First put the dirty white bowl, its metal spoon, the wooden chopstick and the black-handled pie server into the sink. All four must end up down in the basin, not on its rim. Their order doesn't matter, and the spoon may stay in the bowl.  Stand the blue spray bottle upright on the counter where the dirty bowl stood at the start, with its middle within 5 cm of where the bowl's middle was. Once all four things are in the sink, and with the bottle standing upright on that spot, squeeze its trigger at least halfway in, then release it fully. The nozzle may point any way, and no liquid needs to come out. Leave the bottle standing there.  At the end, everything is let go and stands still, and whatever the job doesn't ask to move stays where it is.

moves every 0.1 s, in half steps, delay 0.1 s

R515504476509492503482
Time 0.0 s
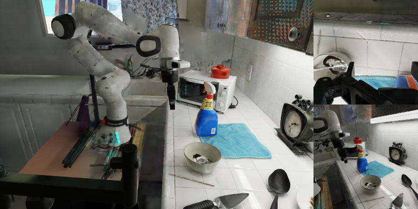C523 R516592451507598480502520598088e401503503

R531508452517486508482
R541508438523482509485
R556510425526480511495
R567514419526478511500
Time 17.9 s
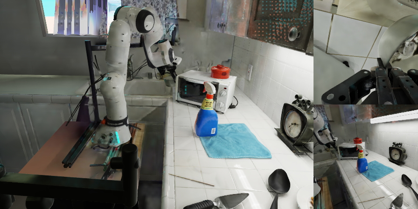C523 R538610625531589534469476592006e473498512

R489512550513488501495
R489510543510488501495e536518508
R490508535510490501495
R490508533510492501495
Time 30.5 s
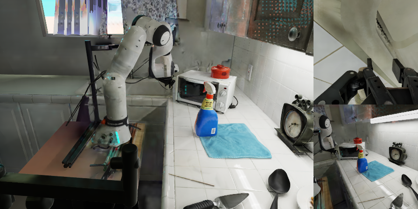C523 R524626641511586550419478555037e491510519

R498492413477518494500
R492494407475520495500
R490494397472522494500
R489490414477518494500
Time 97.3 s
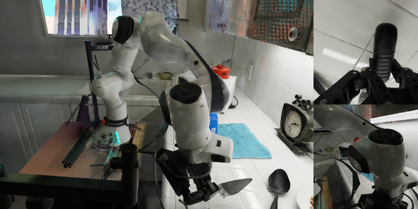C523 R534620359523597511460499592031e482511457

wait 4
R490496528499498510490
R479492556499494520490
R472488582499490527490
R470480605500490529490
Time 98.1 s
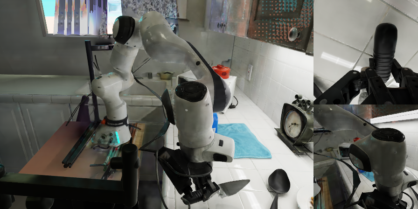C523 R532620362514598510457497590031e482510460

R466472617500490526490
R461468620500490526490
R464472602502492518490
R460474604503492515490
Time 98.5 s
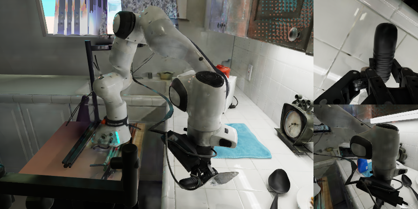C523 R530617374498600508452492588031e480505467

R455476608502490518490
R451474615503490519490
R459476603503492515490
R460476607503490512490
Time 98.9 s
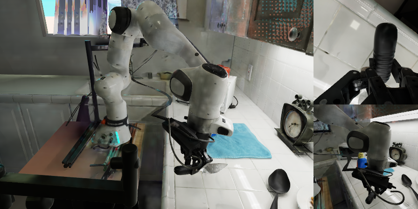C523 R526615385488599506449488585031e474500473

R455476610503490515490
R450474618503488515490
R459476603503490512490
R461476606503490508490
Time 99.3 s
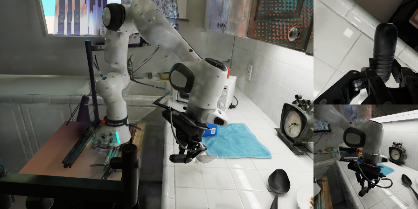C523 R522613397479598504445485582031e467497477

R458478608501488509490
R455478618502486511490
R459480603501488509490
R460480604502488506490
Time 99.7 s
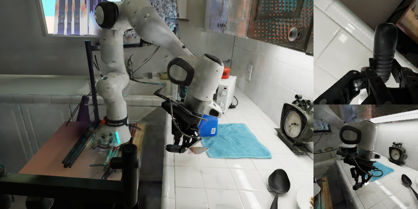C523 R518611409473596502441482579031e458494481

R457480607499486506490
R454480613500486507490
R459482598500488504490
R460482600499486503490
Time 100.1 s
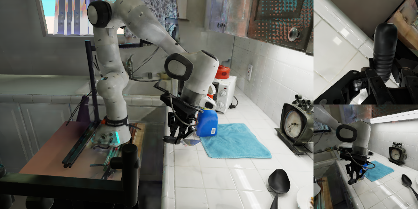C523 R515610421469595499437480575031e449492484

R457484602499486503490
R455484610498484504490
R458486594498486504490
R459486595498486501490
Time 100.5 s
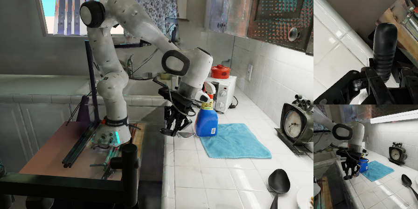C523 R512609431467594496432479571031e441492487

R460488597497486499490
R460490607497484499490
R463490591497486499490
R464492592496486498490
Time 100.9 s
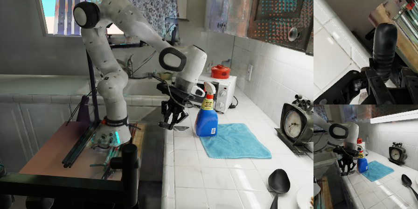C523 R510608445467594493427480565031e431492490

R466492594496486498490
R465494601496484498490
R467494586498488497490
R469496592500488496490
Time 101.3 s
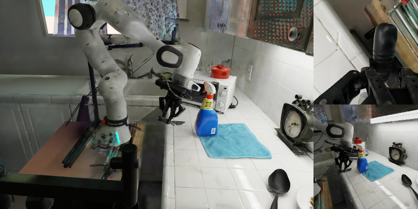C523 R509607456469594489423482561031e425493491

R469496596500488496490
R471498609502488496490
R472498592502490496490e435524488
R473500591502490496490e437524484
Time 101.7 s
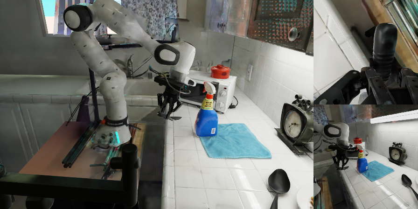C523 R508607468472595485418484555031e418495492

R473500594501488494490
R472502604501488494490
R473500587502490496490
R473502587501490494490
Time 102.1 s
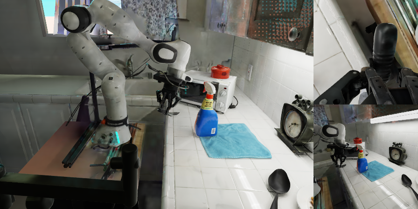C523 R508608480475595483414486550031e414497490

R474504588503490493490
R476504599503488493490
R477504582501490494490
R480506582502490492490
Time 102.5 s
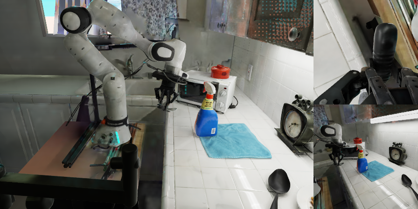C523 R506608495479596482411488543031e411498488

R480510587503490491490
R482512597505488490490
R482510579503490491490
R482512579503490491490
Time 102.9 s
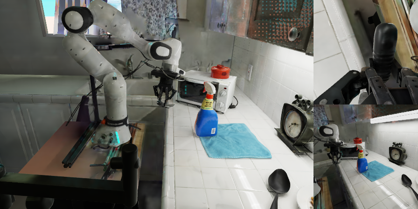C523 R506608506483597481408491538031e411498486

R482512583504492488490
R482514593504490488490
R480514575503492491490
R481516577505492490490
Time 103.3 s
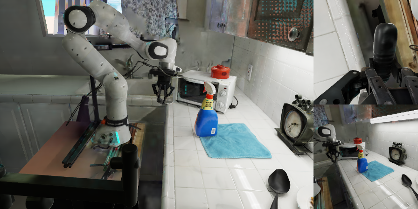C523 R505609520490598481405496532031e411498485

R483518580505492490490
R482522590506492487490
R481520574505494490490
R482522576505496490490
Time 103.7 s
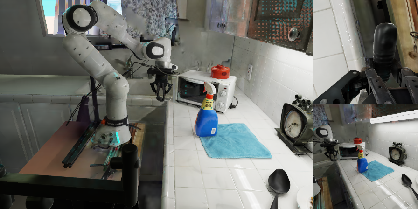C523 R504610532497598483404502527031e412498484

R486524578507496488490
R486526588509496485490
R486524571507496488490
R490526573508500487490
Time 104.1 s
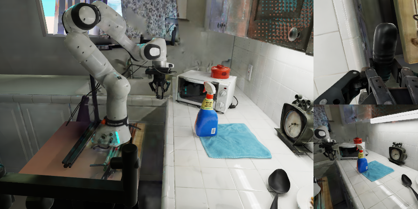C523 R504612543504599486403508524031e414497485

R497528576511502483490
R501530585514504481490
R497528569510504486490
R501530568513506487490
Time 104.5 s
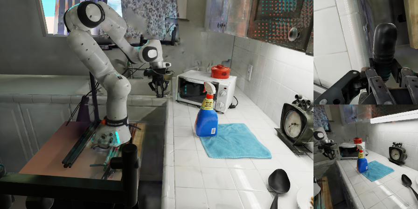C523 R505615556515599492404517524031e418496489

R509528573515508486490
R516530583517510482490
R515526564512510485490
R522524564511510488490
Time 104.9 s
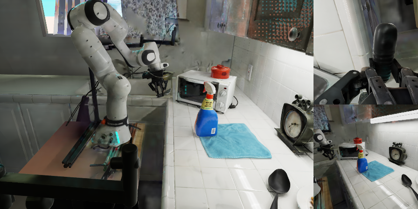C523 R507618568524597500407523529031e423494494

R528522570512512490490
R535522580515514490490
R528520565512512492490
R527518568512512497490
